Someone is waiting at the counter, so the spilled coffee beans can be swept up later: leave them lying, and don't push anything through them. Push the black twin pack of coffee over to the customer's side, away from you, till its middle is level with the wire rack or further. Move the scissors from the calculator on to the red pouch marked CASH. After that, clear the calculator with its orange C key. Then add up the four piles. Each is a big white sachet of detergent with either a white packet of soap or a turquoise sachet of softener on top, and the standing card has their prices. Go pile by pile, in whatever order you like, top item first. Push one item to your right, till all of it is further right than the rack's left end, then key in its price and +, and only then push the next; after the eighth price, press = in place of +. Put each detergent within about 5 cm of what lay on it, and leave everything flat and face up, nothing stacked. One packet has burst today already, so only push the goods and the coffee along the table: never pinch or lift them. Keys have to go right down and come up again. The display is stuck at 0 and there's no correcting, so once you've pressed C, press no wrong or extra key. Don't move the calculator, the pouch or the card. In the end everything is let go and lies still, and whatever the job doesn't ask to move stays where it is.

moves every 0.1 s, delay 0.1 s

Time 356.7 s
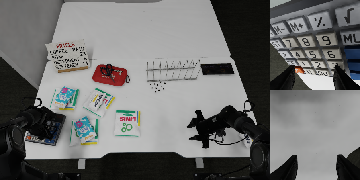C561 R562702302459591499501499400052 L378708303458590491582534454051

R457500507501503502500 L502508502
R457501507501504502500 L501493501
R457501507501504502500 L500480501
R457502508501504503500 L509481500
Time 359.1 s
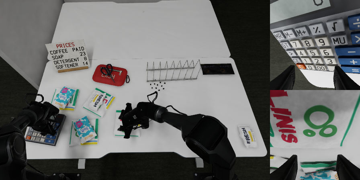C561 R479704314448585502496500400052 L383701308457590494581535452051

R481503508 L486501509
R484503506 L488501508
R485502506 L490501507
R484502506500500501500 L489501508
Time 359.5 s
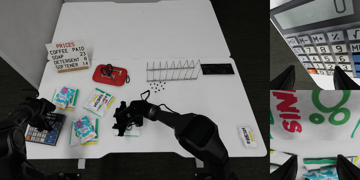C561 R473704316447585502496500400052 L379701312457590494580535452051

R486502506 L490501507
R487502505 L491501506
R488502505 L492501505
R488501505500501501500 L492501505
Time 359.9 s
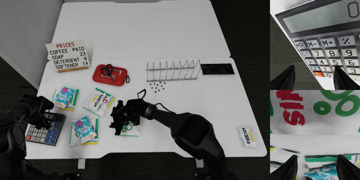C561 R469704318447585502496500400052 L376700314457590494580535452051

R488501505 L492501505
R491502504 L494502503
R494502503 L496502501
R496502502 L497502500
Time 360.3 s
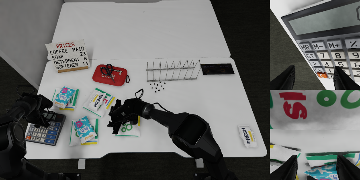C561 R467704319447585502495500400052 L375700316457590494580535452051

R496502502 L498502500
R496501502 L498502500
R497501502 L498502500
R498500501 L498502500
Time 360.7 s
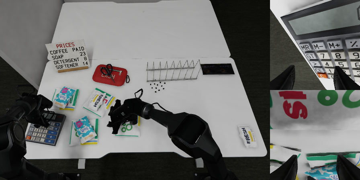C561 R466705319447585503495500400052 L375701316457590493580534452051

hold
hold
hold
hold
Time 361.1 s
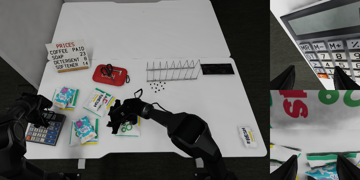C561 R466705319446584503495500400052 L374701316458590493581534451051

R500509501
R500515502
R501519501500499500500
R500517502
R501514503
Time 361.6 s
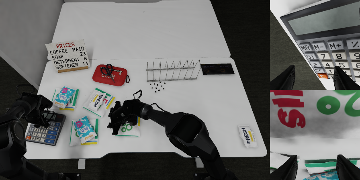C561 R466709319447585501496499400052 L374701316458590492581534451051

R501512502
R502511502
R502511501
R503511501
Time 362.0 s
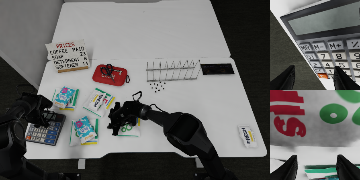C561 R465712319446584501497500400052 L374701316458590492581534451052

R503512501
R504510501
R504507501
R504505501
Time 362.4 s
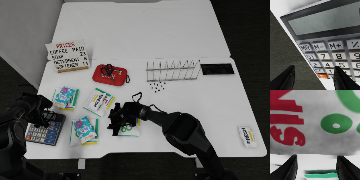C561 R465714319446584501497500400052 L374701316458590492581534451052

R504505500
R504505500
R504505500
R504505500
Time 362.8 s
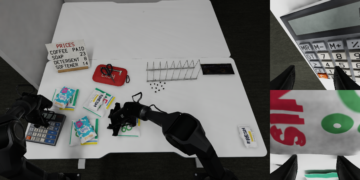C561 R465714319446584502497500400052 L374701316458590492581534451052

R504504500
R508501500
R511498500
R515499500500500497500
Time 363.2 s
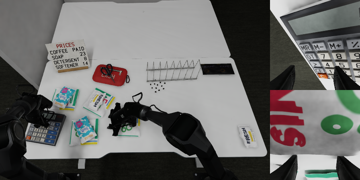C561 R466714319446584502496500400052 L374701316458590492581534451052

R518499500500500496500
R521499501500501496500
R524499502500503496500
R527499503500504495500
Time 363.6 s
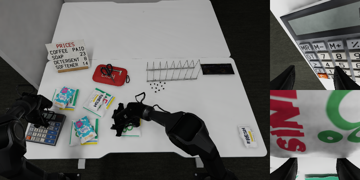C561 R471714318448586502496500400052 L374701316458590492581534451052

R530499504500505495500
R534499504499506495500
R536499503499506495500
R537498502500506495500
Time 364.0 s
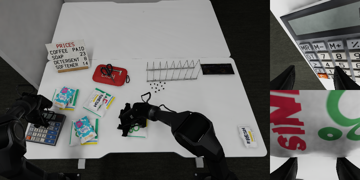C561 R480714319453588504491500400052 L374701316458590492581534451052

R538498502500506495500
R539498501500505497500
R539497501500505498500
R539497499500504499500
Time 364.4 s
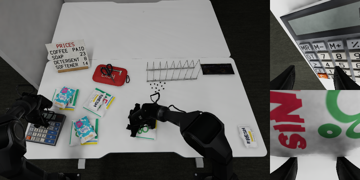C561 R492715318458591506485500401052 L374701316458590492581534451052

R538497498500504500500
R538497498501503500500
R539497498501503501500
R540497497
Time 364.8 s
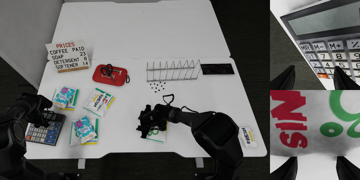C561 R505715316459591508481500402052 L374701316458590492581534451052

R541497496501502501500
R541497495
R540497495
R540497495
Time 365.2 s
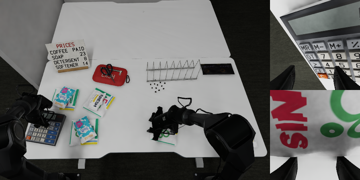C561 R519715314459591508478499402052 L374701316458590492581534451052

R540497495
R541497494
R540497492
R539496491
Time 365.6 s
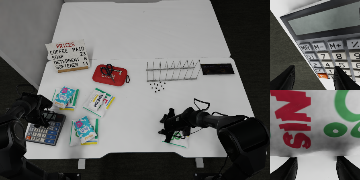C561 R533715312459591510477500403052 L374701316458590492581534451052

R539497491
R539496492501497501500
R539496492501496501500
R539496491501494501500
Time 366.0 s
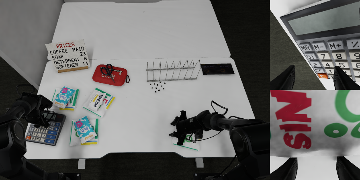C561 R547715309459591510476500403052 L374701316458590492581534451052

R540496490501494501500
R539496490501493501500
R539496491501493501500
R539496491501492501500
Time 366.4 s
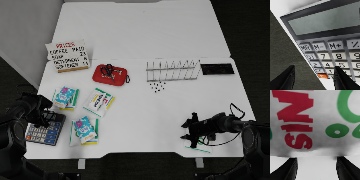C561 R560715305458590508480500402052 L374701316458590492581534451052

R540496492501491501500
R541496493501491501500
R542496496501490500500
R540497497501491500500
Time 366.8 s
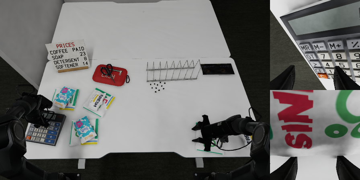C561 R573714302457590506486500401052 L374701316458590492581534451052

R538497497501491500500
R531497498501492501500
R525497499501493501500
R519498500501494500500
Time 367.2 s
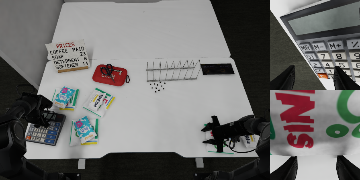C561 R584714300456590503494500400052 L374701316458590492581534451052

R516498500500495500500
R508496501500497500500
R501495502
R492484502
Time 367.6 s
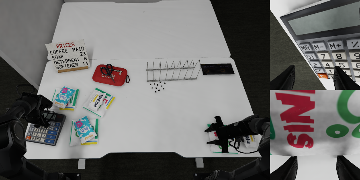C561 R588714299456590502497500400052 L374701316458590492581534451052

R485473502
R482463502
R481460499
R488471498
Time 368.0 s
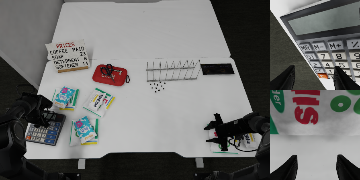C561 R584707300456590502497501400052 L374701316458590492581534451052

R494483499
R499492501
R501494502
R501494503
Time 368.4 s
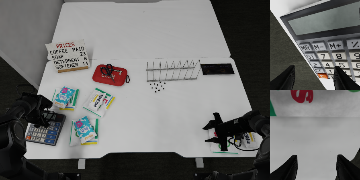C561 R582702299455589501497500400052 L374701316458590492581534452052

R501494503
R501495503
R501497502
hold
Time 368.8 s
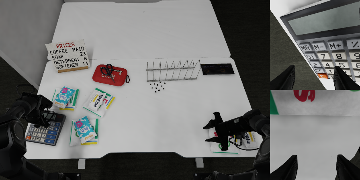C561 R582701300455590501498500400052 L374701316458590492581534452052

hold
hold
R492499509 L499507500
R483499518500500498500 L499514499
R477499525 L499520500
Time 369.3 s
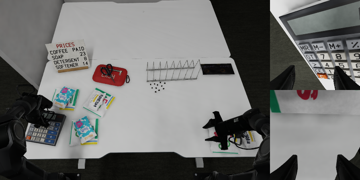C561 R581701301456590501499500400052 L374702316458590492581533452052

R475500530500501497500 L499522500
R474502532500502497500 L500519501
R474503532500503497500 L502516501
R473503532500503497500 L502510501
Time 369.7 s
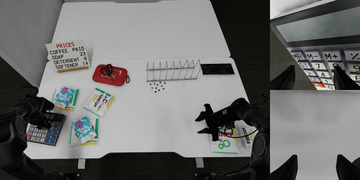C561 R573700310460591500502500400052 L374707315458590491582533453052

R473503532500503497500 L503507500
R473503532499503497500 L502494500
R475503531499502497500 L501480499
R475503530499502497500 L511482491
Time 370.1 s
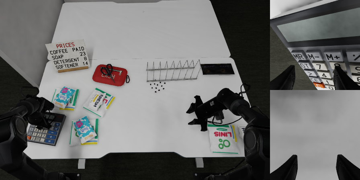C561 R564699320462593500500500400052 L374707315457590491581534453052

R475504530499502496500 L520487484
R475504529499501496500 L527495477
R475504529499501496500 L530500474
R475504527498501497500 L530501475
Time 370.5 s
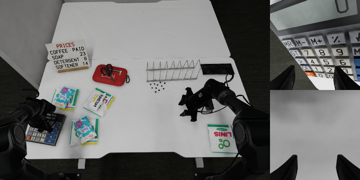C561 R555699331466594501500501400052 L380704310459591491582533452052

R474504527498501497500 L529500477
R483505517498501498500 L519504487
R492506507 L509508495
R499506500 L503512502
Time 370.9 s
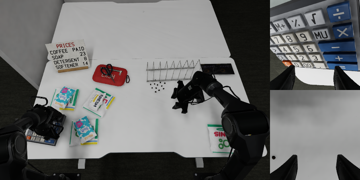C561 R548698339469595501499500400052 L387705302458590489582532453052

R501506499 L501516503
R501506499 L503518502
R501505499 L504517501
R501504500 L504511500
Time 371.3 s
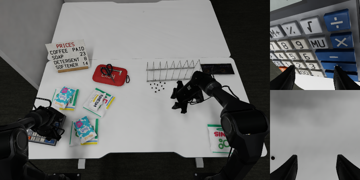C561 R548699339469595500499499400052 L387708303457590491582534454052

R501503500 L504507499
L503494499
L502480499
L502475499
